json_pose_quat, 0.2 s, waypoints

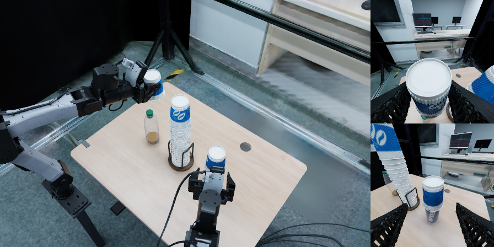R 328 -125 208, 85 49 -19, 50 -86 0, 93. L 411 214 344, 96 -17 -23, -17 -99 0, 60. Camera -97 -363 1026, 49 41 -77, 65 -76 1
{"right": {"position": [0.328, -0.125, 0.208], "rotation": [0.165, -0.745, -0.201, -0.614], "gripper": 0.093}, "left": {"position": [0.411, 0.214, 0.344], "rotation": [0.052, 0.781, -0.068, 0.619], "gripper": 0.060}}

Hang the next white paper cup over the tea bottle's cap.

{"left": {"position": [0.403, 0.223, 0.316], "rotation": [0.059, 0.776, -0.073, 0.624], "gripper": 0.058}}
